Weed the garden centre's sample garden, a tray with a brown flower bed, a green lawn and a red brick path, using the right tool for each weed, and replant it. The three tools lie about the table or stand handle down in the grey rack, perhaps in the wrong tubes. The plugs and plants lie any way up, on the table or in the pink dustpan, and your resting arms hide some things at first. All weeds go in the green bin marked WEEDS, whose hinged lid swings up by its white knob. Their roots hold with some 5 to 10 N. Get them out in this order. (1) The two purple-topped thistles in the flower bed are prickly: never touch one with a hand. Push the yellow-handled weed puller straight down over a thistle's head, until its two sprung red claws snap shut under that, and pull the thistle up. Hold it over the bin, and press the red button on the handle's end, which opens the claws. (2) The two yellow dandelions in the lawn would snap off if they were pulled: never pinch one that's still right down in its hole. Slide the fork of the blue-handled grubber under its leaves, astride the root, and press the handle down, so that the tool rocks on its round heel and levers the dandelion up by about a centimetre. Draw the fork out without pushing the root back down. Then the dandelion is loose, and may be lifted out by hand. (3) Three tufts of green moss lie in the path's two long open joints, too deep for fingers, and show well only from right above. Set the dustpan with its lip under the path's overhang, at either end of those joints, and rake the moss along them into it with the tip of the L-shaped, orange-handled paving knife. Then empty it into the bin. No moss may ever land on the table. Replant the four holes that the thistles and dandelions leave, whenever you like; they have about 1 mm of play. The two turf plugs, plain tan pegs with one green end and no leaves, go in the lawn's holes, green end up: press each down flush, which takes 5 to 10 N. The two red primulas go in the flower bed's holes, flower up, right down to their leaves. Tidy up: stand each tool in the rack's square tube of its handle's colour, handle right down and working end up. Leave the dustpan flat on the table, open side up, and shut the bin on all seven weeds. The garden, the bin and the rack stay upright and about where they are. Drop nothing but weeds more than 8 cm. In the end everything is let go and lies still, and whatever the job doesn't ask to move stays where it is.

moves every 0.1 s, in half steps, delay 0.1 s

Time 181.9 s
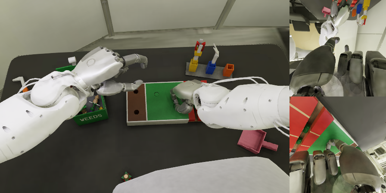C564 R527680331482598498504498400000e584571275 L496619326578558523524438574030e406588241

R502478500
R502458500
R502458502
R502466500
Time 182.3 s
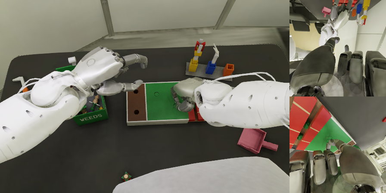C564 R528673331482598497504498400000e585566273 L496619326578558523524438574030e406588241

R502460502
R500452502
R500444502
R502438502
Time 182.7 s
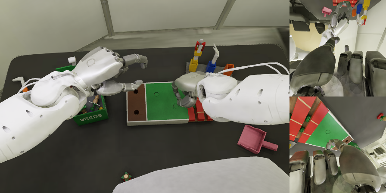C564 R528664331482598497504498400000e587561271 L496619326578558523524438574030e406588241

R502450502500500500528
R500466502500500500528
R500484500500500500517
R500496500
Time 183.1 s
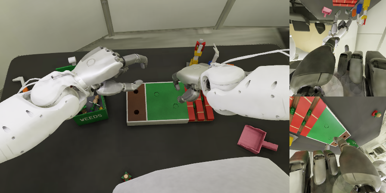C564 R528656331482598498504498400025e589556269 L496619326578558523524438574030e406588241

hold
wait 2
R491506491498496500500e502506502
R468524464494486501500e503522508
R443546428490470503500e504542515
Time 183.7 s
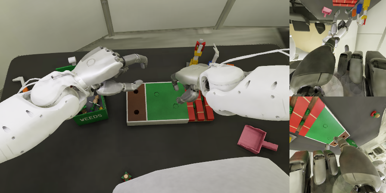C564 R524658328482598495509496400026e589559270 L496619326578558523524438574030e406588241

R423558397485458504500e504560519
R411558377485450506500e506576519
R409552365489446509500e506586515
R413540364491448511500e507592509
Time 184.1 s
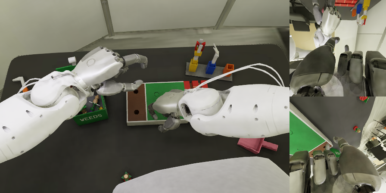C564 R505670302483596479545489411026e591573273 L496619326578558523524438574030e406588241

R424526373494452513500e508592503
R436516389498458516500e509590495
R447506410500466514500e509582491
R460498432502474512500e508568489
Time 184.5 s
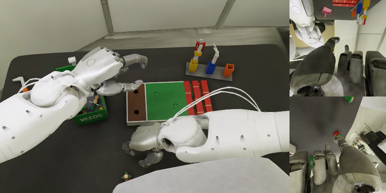C564 R490673279481594472572494431026e592590273 L496619326578558523524438574030e406588241

R474498454503482508500e506550489
R485500476503490504500e503530492
R495500491e500510498
hold
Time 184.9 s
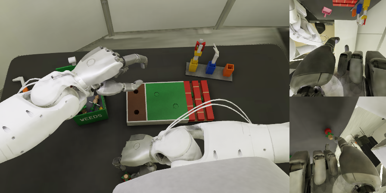C564 R486673272479594472578498437026e593599272 L496619326578558523524438574030e406588241

hold
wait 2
R494510497500500500509
R488520496500500500509
R488520498500500500505
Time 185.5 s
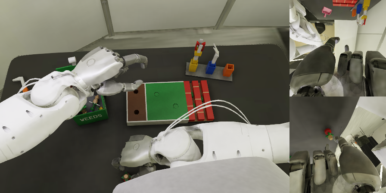C564 R485675272479594472578498437033e591600272 L496619326578558523524438574030e406588241

R492520497
R493522493
R493524493
R495522493
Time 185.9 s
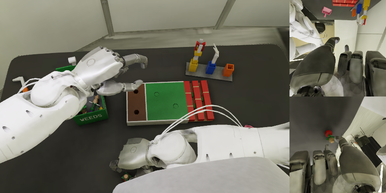C564 R483680271479594472578498437034e590602272 L496619326578558523524438574030e406588241

R499512496500500500465
R500502500500500500465
R500502502500500500487
R502502502500500498487
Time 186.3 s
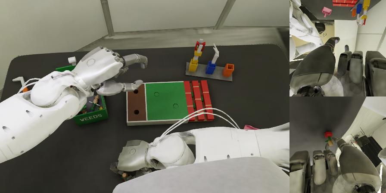C564 R483680270478593472578499438016e589603272 L496619326578558523524438574030e406588241

R504500501500500498487
R504480501
R502460500
R500440502
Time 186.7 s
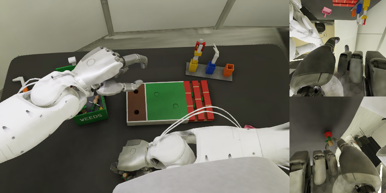C564 R483676270479594472578498438016e590601272 L496619326578558523524438574030e406588241

R500428502
R500440502
R502454502
R502476502
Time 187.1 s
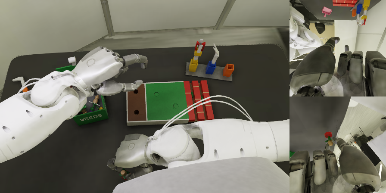C564 R483663270479594471578498438016e592596272 L496619326578558523524438574030e406588241

R500494502
hold
hold
R500500502492504501490e504510497
R503496506471514504490e518534486
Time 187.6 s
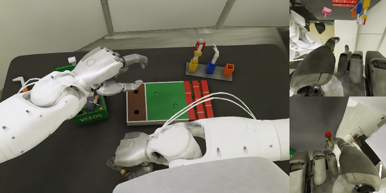C564 R483662271479593470577497437016e594598271 L496619326578558523524438574030e406588241

R510490515446526509490e532562472
R523486527425534514490e544582455
R541480540414538523490e550588440
R564478553409540530490e554582426
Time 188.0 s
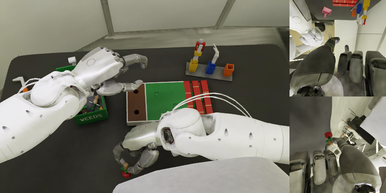C564 R490658278453556431561465429016e603612261 L496619326578558523524438574030e406588241

R584480565414542537490e553572420
R596484565429540537490e546554423
R592490554447532531490e536536438
R560496534471520520490e521518462
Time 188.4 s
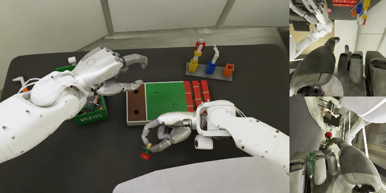C564 R508655289427507432555447436016e611623249 L496619326578558523524438574030e406588241

R523498511489508507490e508506487
R504498501
hold
hold
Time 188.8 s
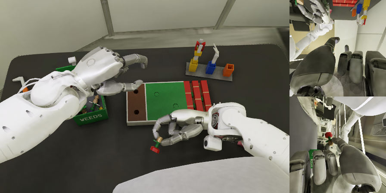C564 R509655290425503434555446436016e612625246 L496619326578558523524438574030e406588241

hold
R490488515497508510490e492506501
R468456556490528533490e476524499
R458426603479552556490e454542496
R474422634469568565490e443552488
R504446640464572562490e442550484
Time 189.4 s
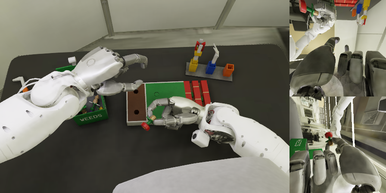C564 R503641311412465466547454425016e605631245 L496619326578558523524438574030e406588241

R527478618465564550490e448542483
R525498572478540529490e465526487
R509502525492514511490e484510496
R501500504498502502490
